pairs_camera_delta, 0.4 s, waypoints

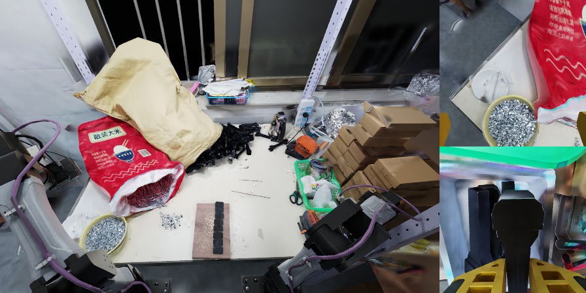R 496 316 726, 14 59 80, 99 -14 -7, 13. L -498 104 559, -42 23 88, 72 -50 47, 93. Camera 827, -1 -69 -72

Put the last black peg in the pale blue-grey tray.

R: position x=+0 y=+14 z=+15 rotation rx=-0.6 ry=-0.4 rz=+0.1 grip=-13 | L: position x=+0 y=+0 z=+0 rotation rx=+0.1 ry=+0.1 rz=+0.0
